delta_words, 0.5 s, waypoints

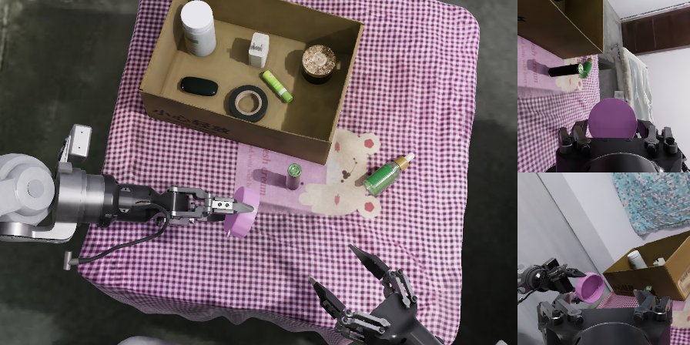R 98 995 190, -68 7 73, 65 50 57, 88. L -25 1016 265, 94 34 1, 34 -93 -11, 69. Camera 1172, 0 95 30, 100 0 0

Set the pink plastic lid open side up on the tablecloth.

R left 37 down 3 away 28 tipaway 8 ccw 16 tipleft 18 L right 32 up 33 near 16 tipnear 6 cw 1 tipright 24 close 14
